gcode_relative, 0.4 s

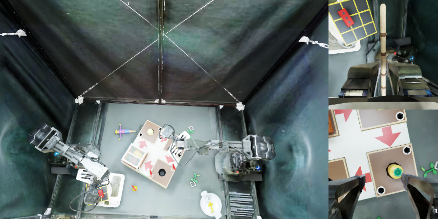R 63 -97 190, 23 22 -95, 78 -62 5, 55. L -122 316 264, 1 51 -86, 2 86 51, 6. Camera -220 -21 1244, 43 -1 -90, 3 -100 3

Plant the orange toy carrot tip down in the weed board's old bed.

T1 G91 G1 X11.9 Y-17.0 Z-29.4 A-0.3 B2.9 C-15.8 S56.3
T2 G91 G1 X0.0 Y0.0 Z0.0 A0.0 B0.0 C0.0 S0.0
